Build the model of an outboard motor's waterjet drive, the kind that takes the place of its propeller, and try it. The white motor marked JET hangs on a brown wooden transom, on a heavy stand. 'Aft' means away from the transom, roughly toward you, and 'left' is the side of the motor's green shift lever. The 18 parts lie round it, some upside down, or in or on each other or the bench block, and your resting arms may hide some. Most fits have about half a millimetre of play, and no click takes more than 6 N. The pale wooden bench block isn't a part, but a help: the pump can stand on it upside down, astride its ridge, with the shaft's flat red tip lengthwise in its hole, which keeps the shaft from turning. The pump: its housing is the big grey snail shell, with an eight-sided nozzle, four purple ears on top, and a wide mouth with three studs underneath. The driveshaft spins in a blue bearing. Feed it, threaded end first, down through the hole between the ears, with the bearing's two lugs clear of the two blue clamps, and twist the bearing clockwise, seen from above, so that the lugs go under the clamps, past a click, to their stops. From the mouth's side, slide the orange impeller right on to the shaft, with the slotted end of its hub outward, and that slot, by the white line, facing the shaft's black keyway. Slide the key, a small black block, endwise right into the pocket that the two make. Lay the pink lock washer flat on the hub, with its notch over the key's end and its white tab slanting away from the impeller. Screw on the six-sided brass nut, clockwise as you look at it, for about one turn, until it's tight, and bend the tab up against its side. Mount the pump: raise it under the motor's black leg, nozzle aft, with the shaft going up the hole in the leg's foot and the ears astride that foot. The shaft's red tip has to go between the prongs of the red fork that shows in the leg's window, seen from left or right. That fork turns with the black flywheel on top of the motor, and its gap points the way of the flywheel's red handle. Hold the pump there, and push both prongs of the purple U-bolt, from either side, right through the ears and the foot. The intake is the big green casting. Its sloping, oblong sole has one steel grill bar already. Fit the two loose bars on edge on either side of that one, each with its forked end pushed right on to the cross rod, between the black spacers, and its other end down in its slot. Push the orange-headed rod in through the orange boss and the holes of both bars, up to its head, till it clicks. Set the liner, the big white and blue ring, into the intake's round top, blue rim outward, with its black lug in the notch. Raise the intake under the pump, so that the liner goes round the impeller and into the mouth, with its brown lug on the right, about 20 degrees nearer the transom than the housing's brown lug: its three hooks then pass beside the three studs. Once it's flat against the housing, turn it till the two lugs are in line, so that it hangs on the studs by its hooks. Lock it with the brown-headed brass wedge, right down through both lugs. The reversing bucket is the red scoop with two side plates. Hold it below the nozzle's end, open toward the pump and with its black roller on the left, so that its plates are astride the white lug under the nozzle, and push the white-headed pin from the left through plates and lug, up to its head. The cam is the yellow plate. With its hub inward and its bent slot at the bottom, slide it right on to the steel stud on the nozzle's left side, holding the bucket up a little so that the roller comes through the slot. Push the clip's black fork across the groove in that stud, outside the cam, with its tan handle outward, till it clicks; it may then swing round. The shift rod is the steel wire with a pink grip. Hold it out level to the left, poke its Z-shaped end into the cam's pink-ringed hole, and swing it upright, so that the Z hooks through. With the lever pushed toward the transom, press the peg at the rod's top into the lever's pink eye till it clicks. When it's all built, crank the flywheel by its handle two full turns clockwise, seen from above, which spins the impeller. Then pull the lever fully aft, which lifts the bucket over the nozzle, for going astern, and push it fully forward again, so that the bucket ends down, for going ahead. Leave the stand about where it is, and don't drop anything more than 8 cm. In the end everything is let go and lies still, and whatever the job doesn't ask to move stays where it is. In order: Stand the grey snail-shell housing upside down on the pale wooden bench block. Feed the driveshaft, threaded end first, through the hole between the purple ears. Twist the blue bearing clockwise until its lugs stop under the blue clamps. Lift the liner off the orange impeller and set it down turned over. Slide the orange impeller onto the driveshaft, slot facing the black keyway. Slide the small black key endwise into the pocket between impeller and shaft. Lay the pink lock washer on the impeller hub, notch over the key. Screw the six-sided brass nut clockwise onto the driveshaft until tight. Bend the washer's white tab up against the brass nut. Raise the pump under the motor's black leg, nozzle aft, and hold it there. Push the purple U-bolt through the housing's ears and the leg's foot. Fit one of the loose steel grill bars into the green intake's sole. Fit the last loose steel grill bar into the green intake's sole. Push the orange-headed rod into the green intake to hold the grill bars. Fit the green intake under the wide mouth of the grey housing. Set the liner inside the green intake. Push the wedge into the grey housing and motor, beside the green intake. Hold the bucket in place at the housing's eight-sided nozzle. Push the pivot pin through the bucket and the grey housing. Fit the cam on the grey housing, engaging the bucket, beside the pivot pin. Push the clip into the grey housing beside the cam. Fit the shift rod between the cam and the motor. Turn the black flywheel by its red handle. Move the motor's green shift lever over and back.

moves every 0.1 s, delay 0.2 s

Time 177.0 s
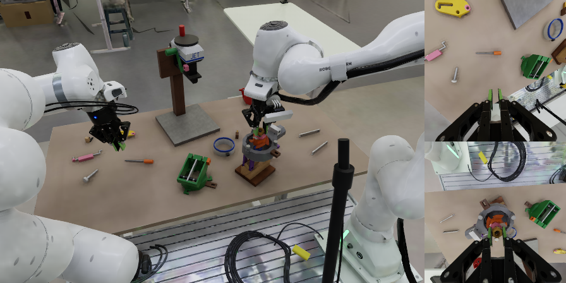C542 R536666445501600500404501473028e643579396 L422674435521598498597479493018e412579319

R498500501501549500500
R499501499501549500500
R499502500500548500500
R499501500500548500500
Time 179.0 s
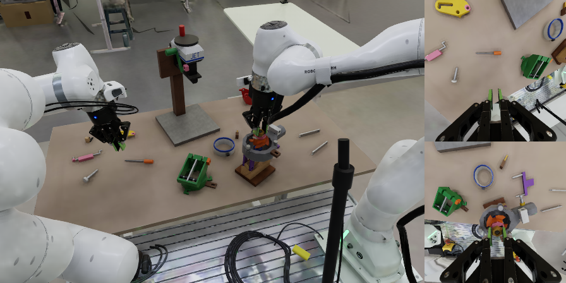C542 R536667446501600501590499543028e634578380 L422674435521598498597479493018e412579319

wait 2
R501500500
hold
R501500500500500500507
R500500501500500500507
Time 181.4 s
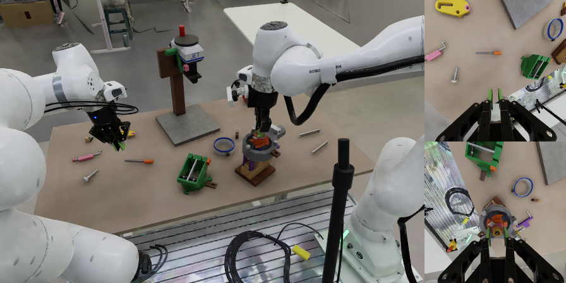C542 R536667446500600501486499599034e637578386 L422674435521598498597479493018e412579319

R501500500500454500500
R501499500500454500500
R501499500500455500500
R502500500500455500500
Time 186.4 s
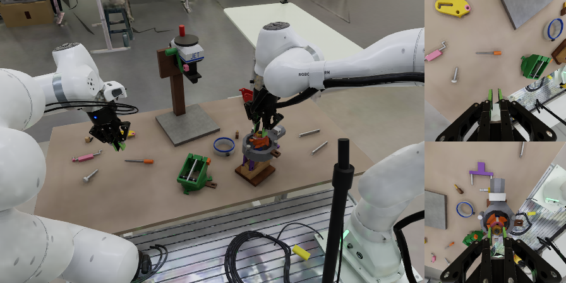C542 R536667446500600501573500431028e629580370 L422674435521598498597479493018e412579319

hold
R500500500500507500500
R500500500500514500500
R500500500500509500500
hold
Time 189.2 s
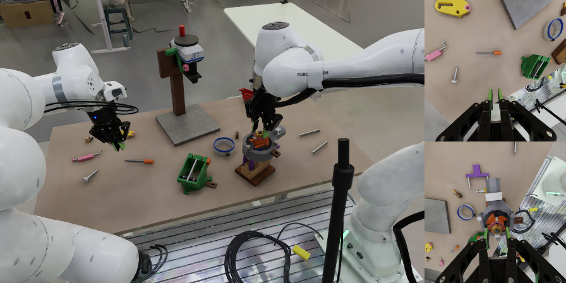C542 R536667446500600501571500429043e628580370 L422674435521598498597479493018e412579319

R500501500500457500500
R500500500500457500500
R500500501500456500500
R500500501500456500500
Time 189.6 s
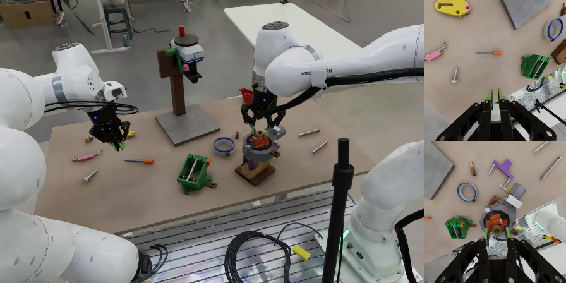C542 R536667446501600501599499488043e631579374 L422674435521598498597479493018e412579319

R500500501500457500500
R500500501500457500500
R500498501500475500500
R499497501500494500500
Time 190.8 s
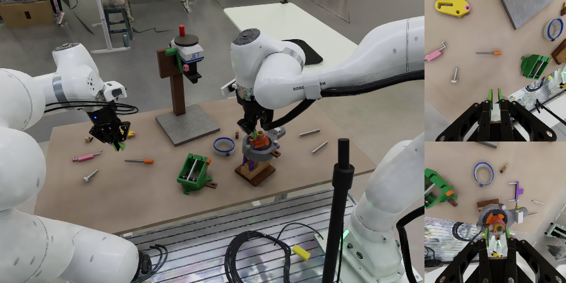C542 R534665444522596518575471560043e626577382 L422674435521598498597479493018e412579319

R498504500510500487500
R499505500510500488500
R499503501507500491500
R499502501505500494500
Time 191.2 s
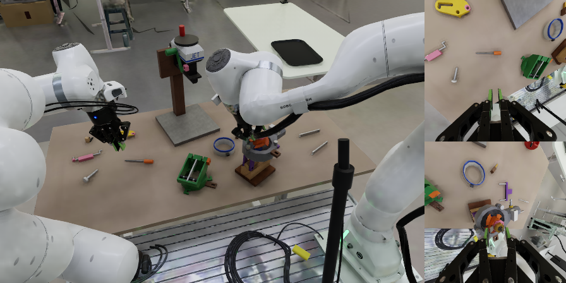C542 R534666444540586532567449554043e617577386 L422674435521598498597479493018e412579319

R500499500502500497500
hold
hold
hold
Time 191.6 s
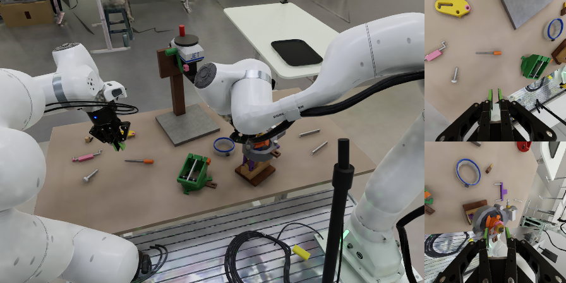C542 R533667444546581536563441550043e612577389 L422674435521598498597479493018e412579319

R501500501
R502500501
R503500502498500503500
R504499502496500506500
R504499502492499511500
R504501501491499512500
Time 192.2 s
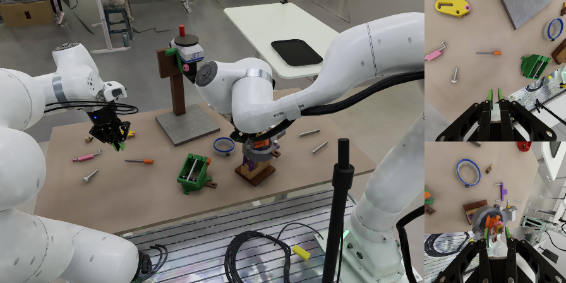C542 R534667445545582535565443551043e614577389 L422674435521598498597479493018e412579319

R503503501490500514500
R503504501489500514500
R502503501489500514500
R502503500490500514500
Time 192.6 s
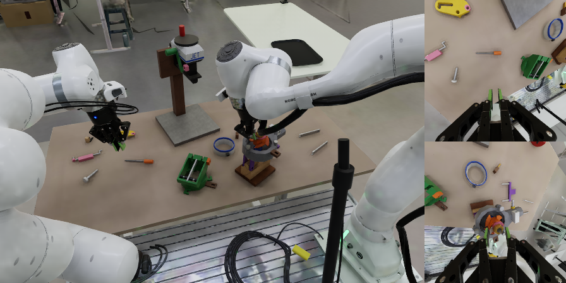C542 R535667445529593523573463557043e622577383 L422674435521598498597479493018e412579319

R501504499490500514500
R501505499490500514500
R501504499492503511500
R501503499495506508500
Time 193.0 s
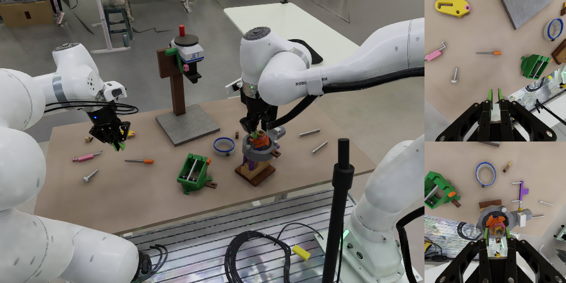C542 R535667446510599508578487561043e629578380 L422674435521598498597479493018e412579319

R500501499498506504494
R501500499499506502494
R500501499500503500460
R500501500500501500461
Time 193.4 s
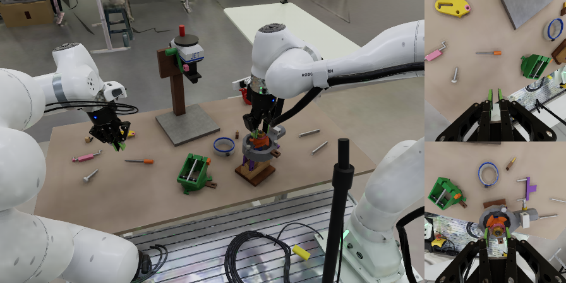C542 R536668446501600501583498555041e632578379 L422674435521598498597479493018e412579319

R500501500500500500463
R500501500500500500468
R500501500500500500468
R500501500500500500468
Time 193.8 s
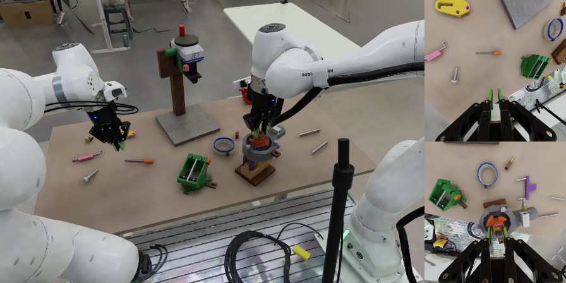C542 R536668446501600501584498554032e632578379 L422674435521598498597479493018e412579319

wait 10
R500501500500500500514
R500501500500500500512
R500501500500500500512
R500501500500500500512
hold
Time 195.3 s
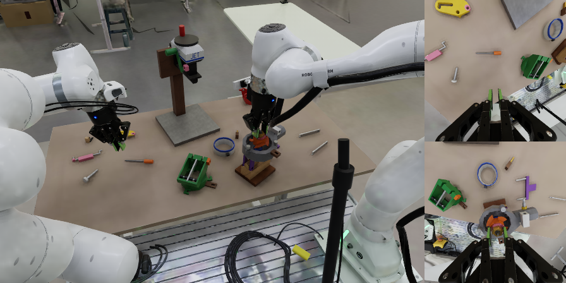C542 R536668446502600501584498554036e632578379 L422674435521598498597479493018e412579319

R500498499
hold
hold
hold
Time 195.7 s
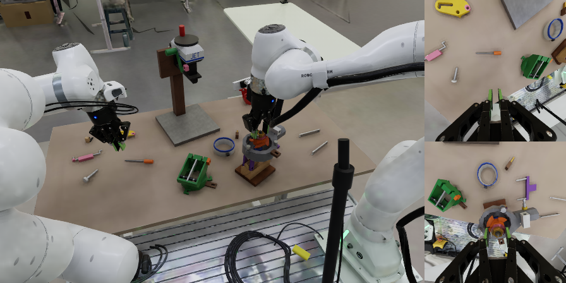C542 R536669446501600502584498554044e632578379 L422674435521598498597479493018e412579320

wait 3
R500496500 L506499500498501499500
R500491500 L513498501497502497500
R500483500 L526495505494503492506
R501478500 L533494506492504489506
R501484501 L524496505494503491500
R506488504500498502500 L523496505495503492506
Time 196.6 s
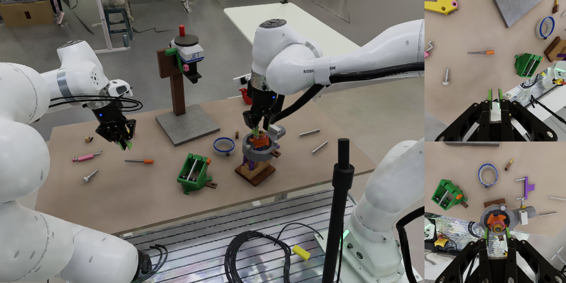C542 R536664446501600502584498554044e633578378 L430673435528595491595471491022e413578324

R511489507500496503500 L529496503494504489506
R512488507500496504500 L529496505494504490500
R517494509501493505500 L529498508495503490504
R522500514501489508500 L532497505495503487500
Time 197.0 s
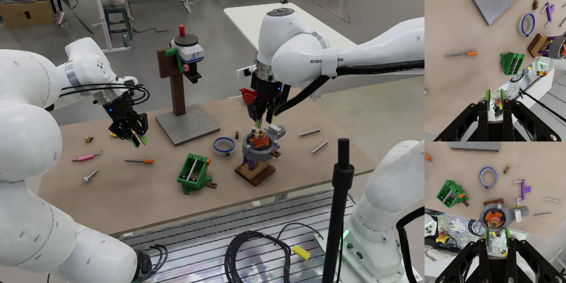C542 R538658448498600502582500557044e636579376 L441671437541589481590457489030e414577333

R522500514501491508500 L527497504495502489500
R521500512501491508500 L527500506495502489505
R519502513502488508500 L532498505495503487505
R520504514501490508500 L527500505496502488500
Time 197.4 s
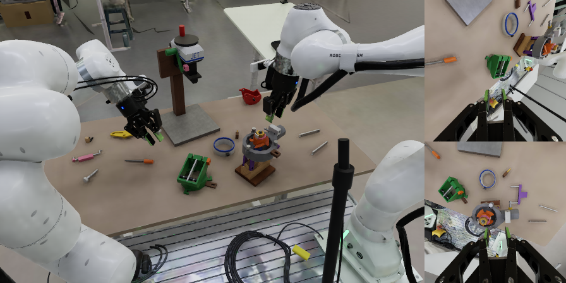C542 R547657453489599502574507567044e644582372 L453670439553580473581443489035e418577343

R519504512500491508500 L528503507497501489505
R517503512501489508500 L531500506497501487505
R516504513501490508500 L528501504497501489500
R516505513501490508500 L528504507497501489505
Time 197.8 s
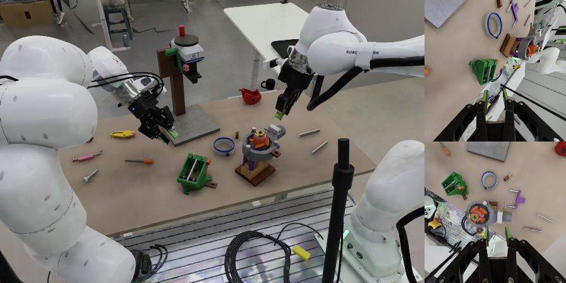C542 R555658458478597501562513578044e651585370 L466670441566568468569428490043e422578351

R514506513502488509500 L531502506497500486505
R513507513501491508500 L527503505497500488500
R513507512501491508500 L528506506498500489500
R511508512501488508500 L531502506498499487500
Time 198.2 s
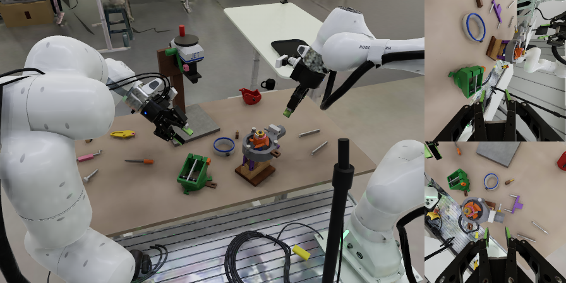C542 R562660464466594498547519586044e657587371 L478671443577553464555417493049e427580360

R511508513501490508500 L528505505498499488500
R510509513501491508500 L528508505498498488500
R507510513502489508500 L530505506498498487500
R508511513500490508500 L527507505498498488500
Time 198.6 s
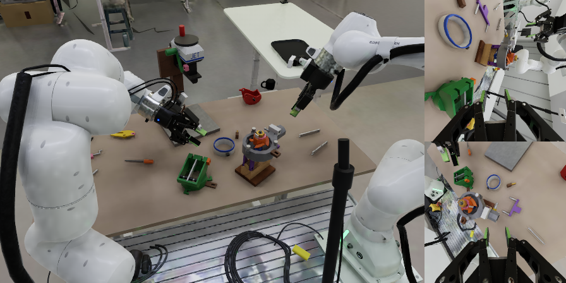C542 R567662469457590494532522592044e661588374 L490673445585538464540408496049e432583368

R507512514500490508500 L528510506499497488500
R504511514502489508500 L530506507499496487500
R505512513501491507500 L528508505499496489500
R505514514501490508500 L528512505499496489500
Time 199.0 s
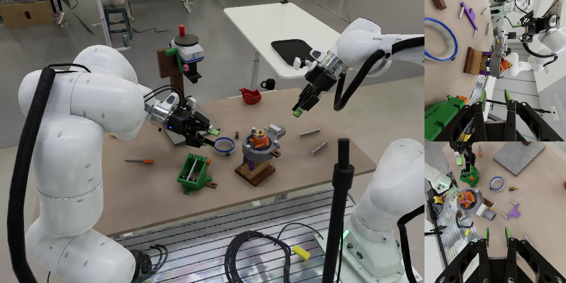C542 R570667473448585488515523596044e664589380 L502675447592521467522402498049e436587375

R503515515501487509500 L529509506499495487500
R503513513500490507500 L524509504499496490500
R501515514501490508500 L517508504500497494500
R500519515502487510500 L512502505500498495500
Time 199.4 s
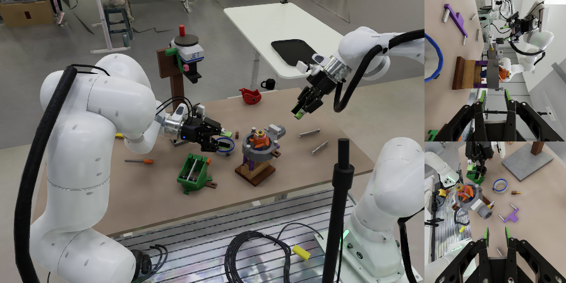C542 R572673478441578480497522597044e665588390 L515679449596505472505400500049e440592381

R501528519501485512500e484495546 L508503502499499496500
R498527520501484511500e479495551 L504505500
R493527519502484511500 L498499501
R493530518501485511500 L499498500
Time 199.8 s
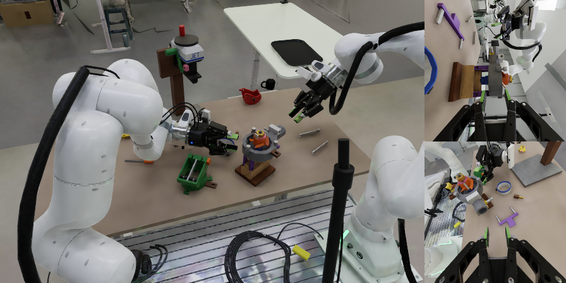C542 R572681484434569470475518595044e663588404 L519681450597498474499400501049e443595385

R492532517501486511500
R492529516501486510500 L500502499
R495521512501490506500
R497517510500493504500
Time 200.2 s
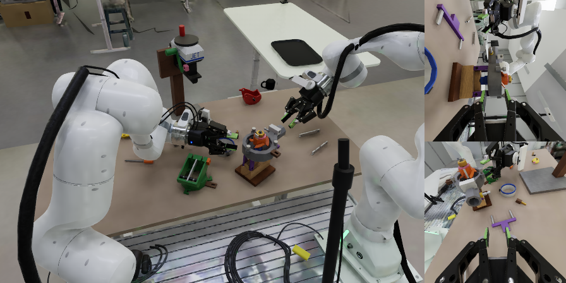C542 R568693489432559457452509587044e659592424 L519681450597498474498400501049e442595385

R498514508501494504500
R494515507501494504500
R496514507501495503500
R499510506501496502500
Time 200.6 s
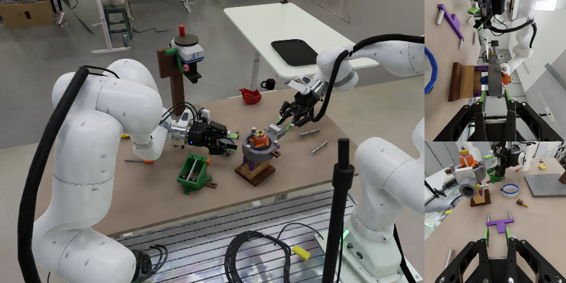C542 R565700492432554450443505582044e663602437 L519681450597498474499400501049e442595385

R499506504500497501500
R499507503500497501500
R499507503501497501500
R498508504501497501500
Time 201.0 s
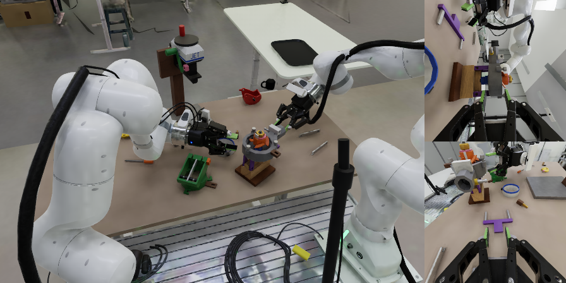C542 R564703494433551446439502579044e664608442 L519681450597499474499400501049e442595385

R498508504501498501500
R499506504500498501500
R501504503
R502502502
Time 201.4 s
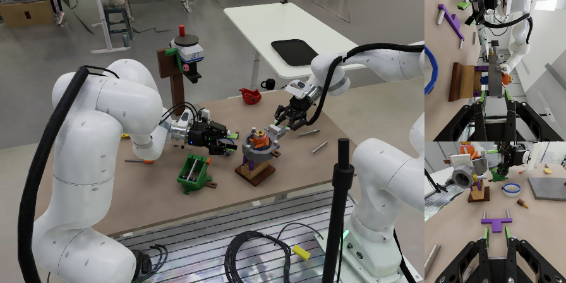C542 R562705495433550445436500577044e664611445 L519681450597499474499400501049e442595385

R502501501
hold
hold
hold
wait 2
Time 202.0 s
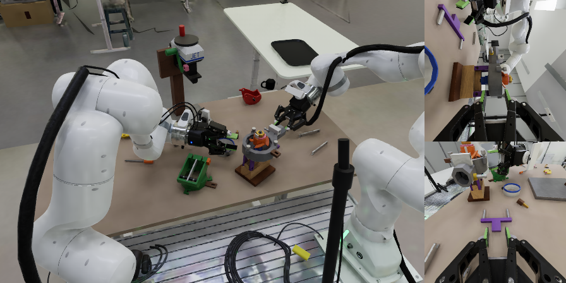C542 R563706495434549444435500576044e664612446 L519681450597499474499400501049e442595385

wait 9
R498502498 L502500499
R496503496 L505500498
R492506494 L510500497501499501500
R491506494 L512499498
R491506494 L512498497
R495503496 L506499498
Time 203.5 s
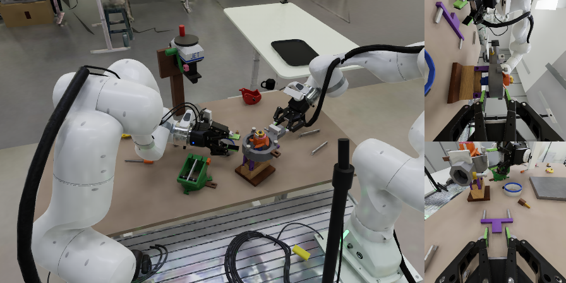C542 R561707494434550444435500576044e664612446 L522681449597499474499400500049e443595385

R495502497 L504500499
R495502497501501500500 L506499498
R493503496 L508499498
R494503496 L507499498
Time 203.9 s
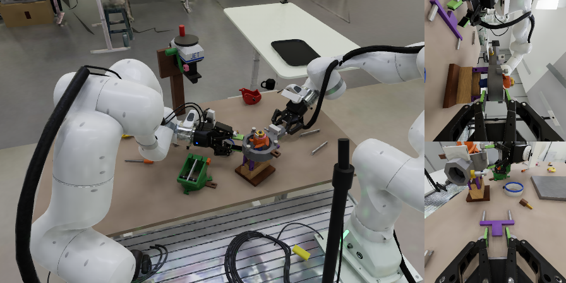C542 R559709492434550444435500576044e663612447 L524681449597500474500400500049e444595384

R496502497 L505499499
R497502498 L504499499
R497501499 L503499499
R498500500
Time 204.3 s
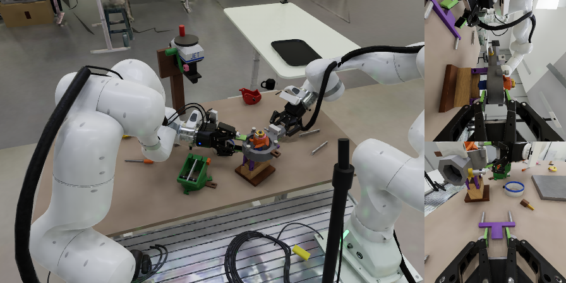C542 R558710490435551444435500576044e663612447 L527681448597500474500400500049e444595383

R499500500500501501460 L500499500500499500460
R499500500500501501460 L500499500500499500460
R499500500500501501460 L500500499500500500460
R498499500500500501469 L500500499500500500460
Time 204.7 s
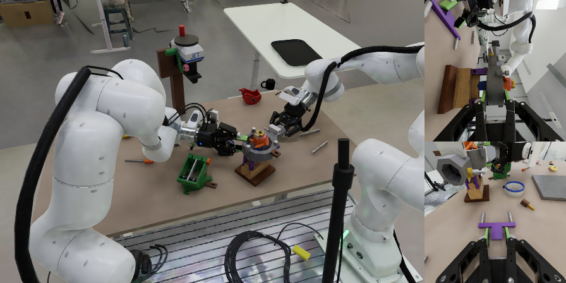C542 R557710490434551444435500576036e663612447 L527681448597500475500400500043e444594383

R498499500500500501472 L500500499500500500460
R499500500500500500472 L500500499500500500460
R499500500500500500472
hold
